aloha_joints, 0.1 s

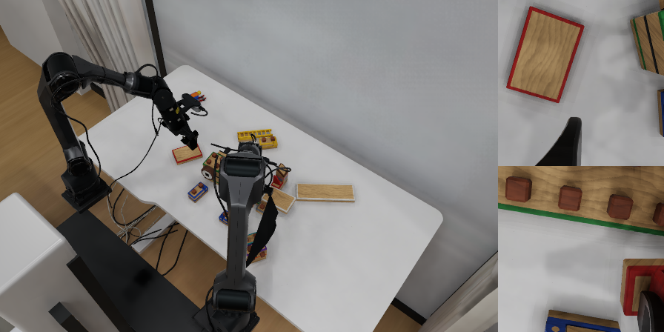R joints 33 122 -74 0 45 16, 310 -78 70, 0 0 -100, 34 -94 0, 5. L joints -23 92 -51 0 40 -17, 294 180 170, 19 -12 -97, -11 -99 10, 85. Camera -242 -561 1182, 46 40 -79, 66 -75 0
[-0.398, 1.598, -0.896, -0.005, 0.695, -0.289, 0.85, 0.581, 2.136, -1.293, -0.007, 0.777, 0.276, 0.05]

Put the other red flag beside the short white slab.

[-0.398, 1.598, -0.896, -0.005, 0.695, -0.289, 0.85, 0.555, 2.089, -1.310, -0.021, 0.840, -0.106, 0.00]
